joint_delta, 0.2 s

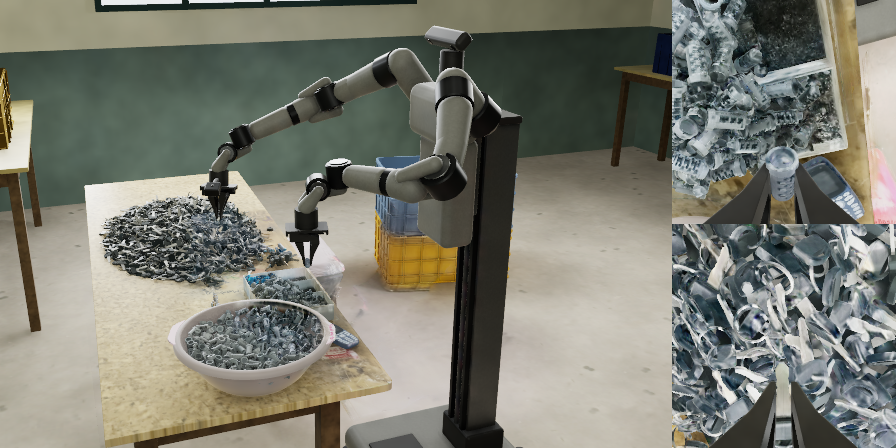R joints -50 46 -49 -56 0 14 -64, 519 -397 114, 8 15 -99, 92 -39 2, 8. L joints -41 42 -63 -120 -39 49 -85, 399 78 138, 0 2 -100, -96 27 1, 12. Camera 919 1699 856, -32 -88 -34, -94 34 0

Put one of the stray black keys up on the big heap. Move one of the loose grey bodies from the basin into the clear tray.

R530455612635368326448496 L495403438535487612524494
